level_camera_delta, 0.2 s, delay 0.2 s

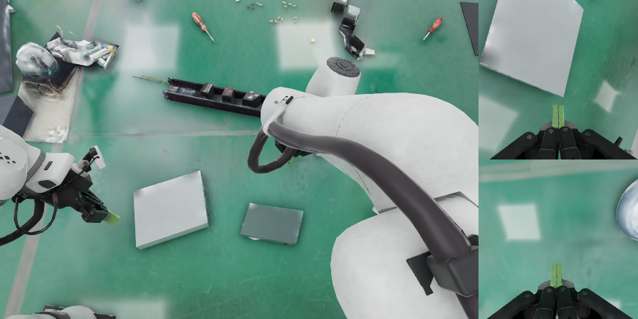R 143 799 388, -17 98 -9, 98 17 -3, 0. L -301 730 193, 54 80 -25, 51 -55 -66, 0. Camera 851, 0 90 43, 100 0 0

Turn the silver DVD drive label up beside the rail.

R455480459496456513501 L504546468498499511499
